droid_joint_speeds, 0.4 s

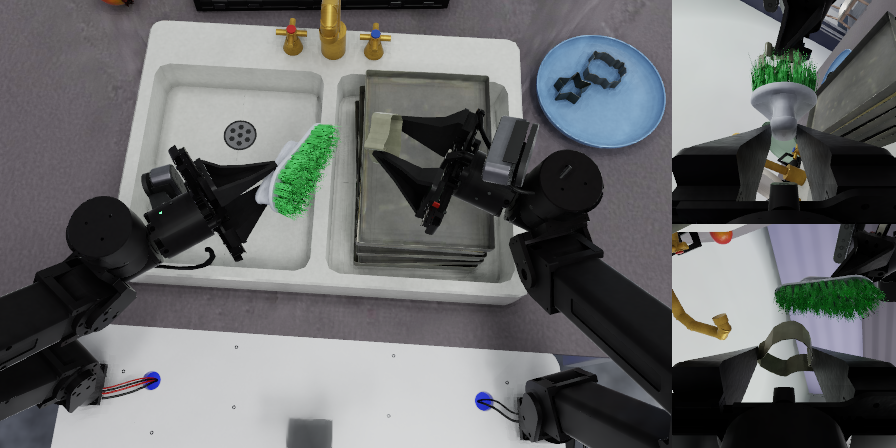R joints 15 73 26 54 -50 18, 278 -76 240, 36 93 7, -91 33 25, 52. L joints -38 58 16 45 18 -116, 235 57 214, 56 -83 3, -35 -27 -90, 23. Camera -14 -32 816, 31 2 -95, 7 -100 1

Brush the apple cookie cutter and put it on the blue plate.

[-0.57, -0.26, 0.24, -1.31, -0.10, -0.45, 0.87, 0.31, -0.12, 0.23, -0.72, 0.38, 0.72, 1.00]
